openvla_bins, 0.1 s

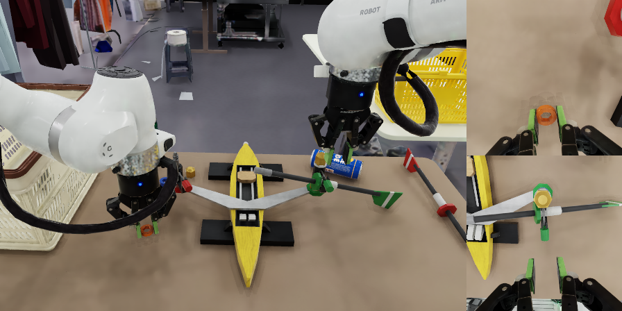R 205 2 700, -2 83 56, 100 -3 7, 33. L -183 153 747, -2 83 56, 95 -16 27, 27. Camera 585, 2 -83 -56

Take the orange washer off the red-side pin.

128 128 128 128 128 128 94 128 130 129 128 128 128 0
